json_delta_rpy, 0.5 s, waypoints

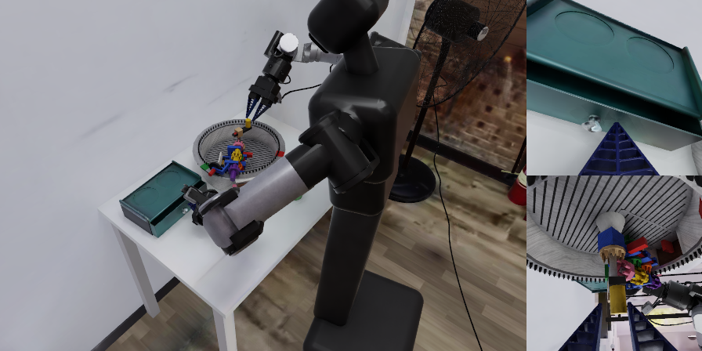R 407 -183 194, 17 68 -71, -96 27 2, 28. L 456 167 49, 89 -15 -43, 1 -94 35, 0. Camera -151 858 1044, 31 -65 -70, -90 -44 1

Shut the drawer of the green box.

{"right": {"rotation": {"roll": 0.0, "pitch": -0.1, "yaw": 0.0}, "grip": 0.26}, "left": {"position": {"x": 18.2, "y": -4.1, "z": 1.7}, "rotation": {"roll": -0.7, "pitch": 0.0, "yaw": 0.2}}}
